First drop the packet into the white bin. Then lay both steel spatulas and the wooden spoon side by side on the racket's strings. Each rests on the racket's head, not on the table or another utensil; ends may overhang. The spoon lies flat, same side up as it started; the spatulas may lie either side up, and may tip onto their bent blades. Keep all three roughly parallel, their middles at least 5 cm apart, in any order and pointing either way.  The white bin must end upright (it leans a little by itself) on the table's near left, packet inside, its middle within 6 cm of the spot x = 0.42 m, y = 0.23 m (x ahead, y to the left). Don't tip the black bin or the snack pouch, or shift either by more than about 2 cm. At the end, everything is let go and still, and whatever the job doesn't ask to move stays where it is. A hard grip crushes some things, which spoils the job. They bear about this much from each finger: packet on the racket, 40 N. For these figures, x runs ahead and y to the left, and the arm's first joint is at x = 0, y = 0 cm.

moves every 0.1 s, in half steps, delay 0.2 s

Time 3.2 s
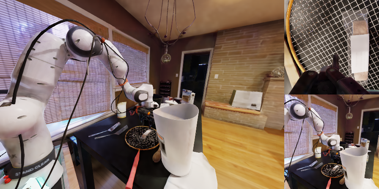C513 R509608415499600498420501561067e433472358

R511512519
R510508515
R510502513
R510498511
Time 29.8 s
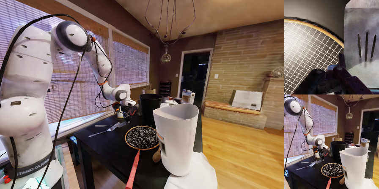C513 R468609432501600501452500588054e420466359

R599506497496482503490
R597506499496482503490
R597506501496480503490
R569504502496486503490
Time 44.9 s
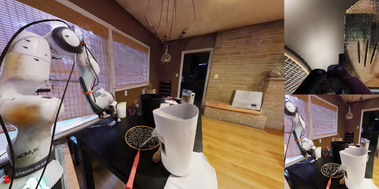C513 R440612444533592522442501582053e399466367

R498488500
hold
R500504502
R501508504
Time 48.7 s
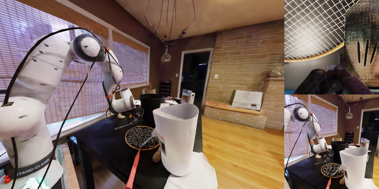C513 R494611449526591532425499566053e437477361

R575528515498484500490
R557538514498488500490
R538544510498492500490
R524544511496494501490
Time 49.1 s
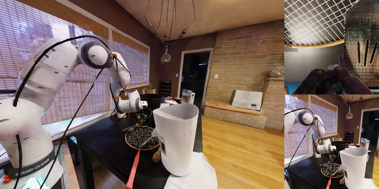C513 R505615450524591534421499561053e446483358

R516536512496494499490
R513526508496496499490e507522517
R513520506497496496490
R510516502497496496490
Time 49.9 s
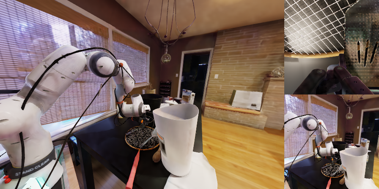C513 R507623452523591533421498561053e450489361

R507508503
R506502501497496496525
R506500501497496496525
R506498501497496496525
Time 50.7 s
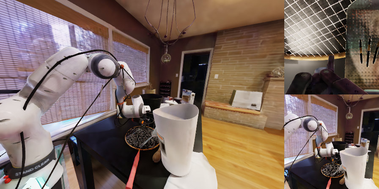C513 R509625452524591533420500560078e450491362

hold
R500496498
R501496496
R499496496
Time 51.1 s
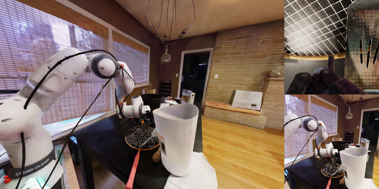C513 R508625452524591532420500560078e450491363

R499498496
R498498498
R498498498
R498498498
R498498498
R498498498
R498498498
R498498498
R498498498
R498498498
R498498498
R497498496
R497500496
R497500496
R497500496
hold
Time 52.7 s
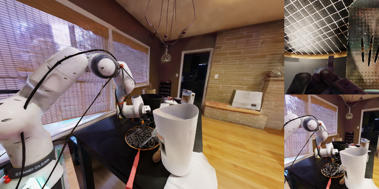C513 R509625452524591532420500560078e450491363

hold
hold
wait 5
R500480500
R500460498
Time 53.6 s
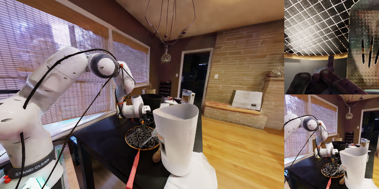C513 R509624452524591532420500560078e450490362

R504422487
R508392472
R513372452492506503500
R516362435487512506500
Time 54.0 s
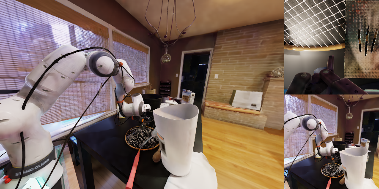C513 R510614452524591534421498561078e448484356

R518364418481518507495
R517368410479522509495
R516374407479524509493
R518376408479524509500
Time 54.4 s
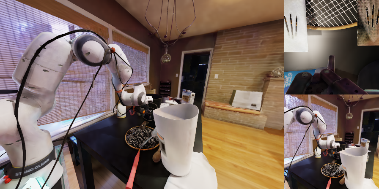C513 R513597443524593526426499568073e443475348

R520378408481524509494
R523376412481526511500
R525374413481526511495
R530370419483526511500
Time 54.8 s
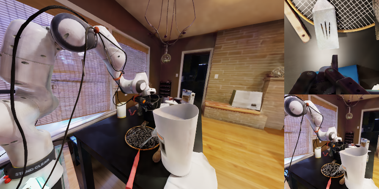C513 R516579429522597514437503577066e432465341

R535368424483526511495
R537370426485524510500
R543378421485526510494
R550388414486528512500
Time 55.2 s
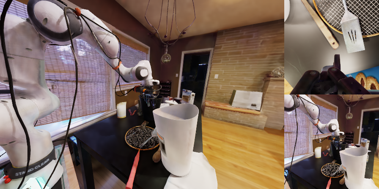C513 R520559414517598499450510586061e423460338

R553412413491522509500
R554434419497514507500
R552452427501508504500
R537468452
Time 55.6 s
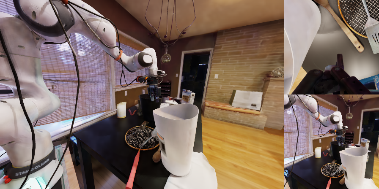C513 R526546400514599491459514590058e420459336

R534476456
R531480463
R530482461
R531482463
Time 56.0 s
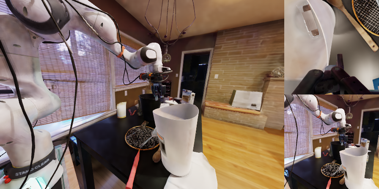C513 R529544393513599490460514591058e420458335

R527484467
R523484476
R520486483
R518486485
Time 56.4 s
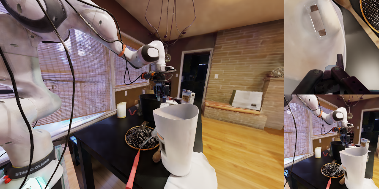C513 R532544387513599490460514591058e420458334

R518488485
R520488485
R520490483
R519490489
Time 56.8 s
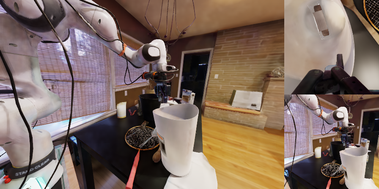C513 R533543384513599490460514591058e420458333

R515490494
R514490500
R512490502
R512490502
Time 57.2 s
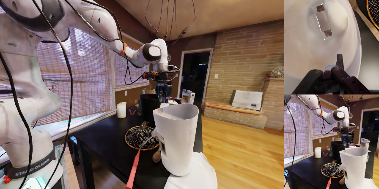C513 R533543383512599490460514591058e420458333

R512490502
R512490502
R510492502
R507496503
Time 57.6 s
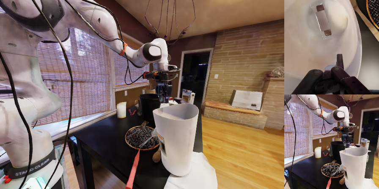C513 R534542382513599491460513591058e420458333

R503500504
R501504504
R501504506
R503504506
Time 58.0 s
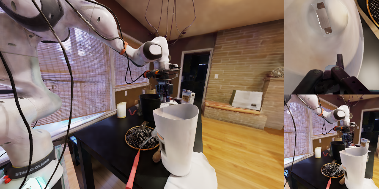C513 R535541382513599492459513590058e420458333

R503504504
R504504501
R504502499
hold
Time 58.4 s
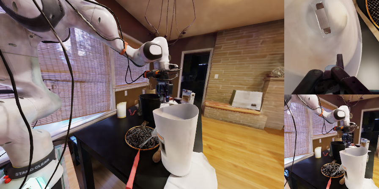C513 R535542383512599492459513590058e421458333

hold
hold
hold
hold
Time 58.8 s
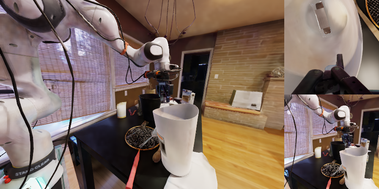C513 R535542383512599492459512590058e422459333

R500518498
R501534496
R503554493
R505570493
R507578493
R507580491
R507568491
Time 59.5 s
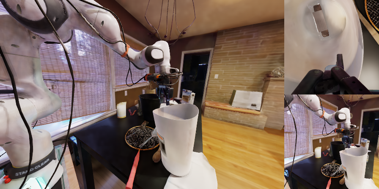C513 R536551383510599492459511590058e424460333

R505556491
R503534493497500494500
R501520496497500494500
R501508496499500494460
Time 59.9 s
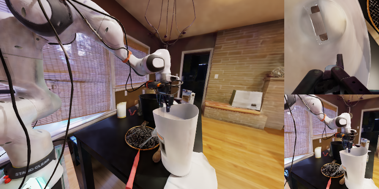C513 R536558382509599492458511590058e427461333

R502504498499500492460
R501504496499500492460
R501504496499500494460
R497504494499502494464
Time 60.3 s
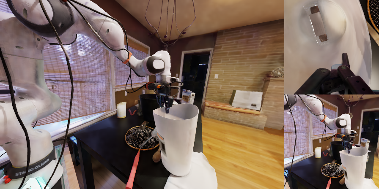C513 R537559382510599492458511590031e427461333

R497502494499502496474
R495498495498502498483
R495494495498500498493
R495494495
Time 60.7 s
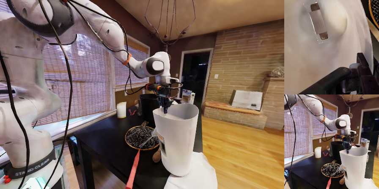C513 R537560382512599492459512590004e427461333

R497494496
R497494496
R500494498
R502494498
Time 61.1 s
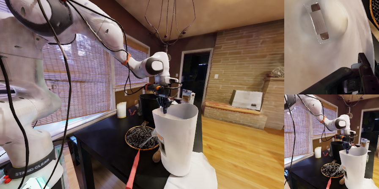C513 R536560382512599492458513590004e426461333

R504494499
R504494499
R502474500
R502456502
R499426506
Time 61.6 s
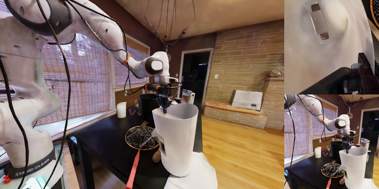C513 R536559381512599491459513590004e425460333

R496402513
R491382524
R487372534503498506496
R485382537505498505496
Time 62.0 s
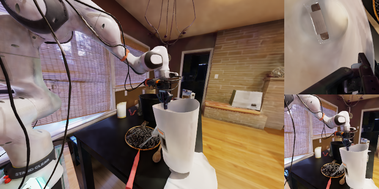C513 R536546381514598489460516590004e422459333

R487398536505496507496
R492438528505496507496
R497472521505496507496
R500496516505494509496
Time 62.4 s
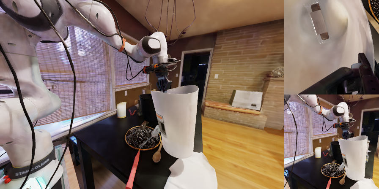C513 R534531384515598489461516591004e418458334

R502504516505494509496
R502506516505494509496
R504504516507496507496
R506504515505496507496
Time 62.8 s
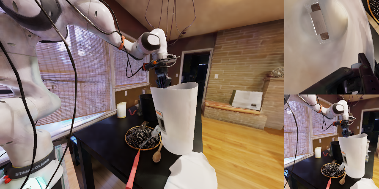C513 R533530384514598489460516590004e419458334

R508504511505498505496
R507502507
R505502503
hold
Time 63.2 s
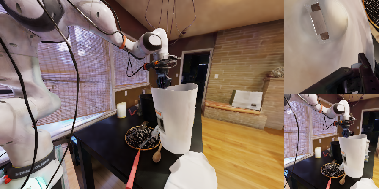C513 R534530386512599491459513590004e420458334

hold
R496498499
R496498499
R496498499
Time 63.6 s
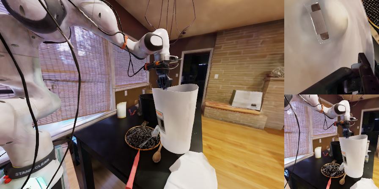C513 R535531386511599492459512590004e421459334

R497498496
R497498496
R497498496
R497498496
R497498496
R497498496
R497498496
R496500499
R498500498
hold
R498502498
